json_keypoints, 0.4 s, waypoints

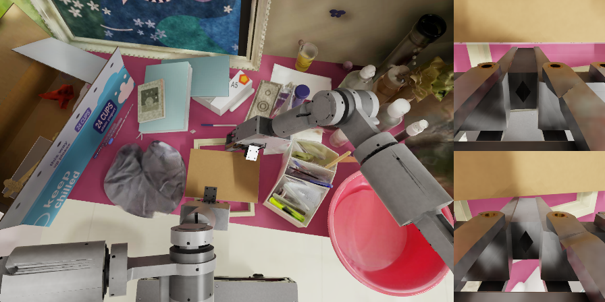R 595 -46 36, 8 45 -89, 3 89 45, 0. L 436 -2 35, 20 -2 -98, -8 -100 1, 0. Camera 371 -45 775, 27 1 -96, 1 -100 -1
{"right": {"points": [585.4, -100.2, 142.8, 594.4, -55.2, 31.4, 595.1, -37.4, 40.5]}, "left": {"points": [412.5, 1.0, 152.7, 435.6, -11.8, 35.1, 437.1, 8.2, 35.0]}}

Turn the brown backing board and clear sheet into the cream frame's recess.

{"right": {"points": [587.3, -101.8, 140.0, 595.6, -55.7, 29.0, 596.4, -38.0, 38.2]}, "left": {"points": [411.3, 2.3, 150.0, 433.5, -11.4, 32.5, 435.0, 8.5, 32.1]}}
